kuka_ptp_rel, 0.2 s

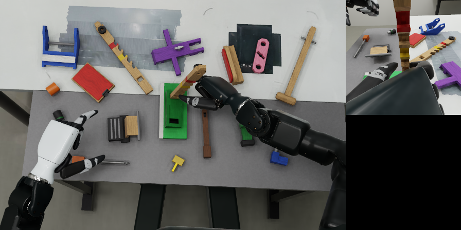R joints -61 -34 82 10 38 5 -16, 480 18 88, 0 96 -29, 100 -1 -3, 19, tips -12 76 196, -5 113 194, -15 81 136, -37 91 130, -58 103 126. L joints 5 36 0 -28 24 2 -12, 361 211 122, 34 -88 -33, 88 18 44, 97, tips 9 25 167, 22 165 185, 33 95 136, 54 101 128, 77 112 122. Camera 129 26 1140, 26 1 -96, 3 -100 0

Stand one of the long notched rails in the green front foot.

R: PTP_REL {A1 -0.58, A2 -0.13, A3 0.16, A4 -0.75, A5 0.73, A6 1.52, A7 0.34}
R: GRIP(26.3)
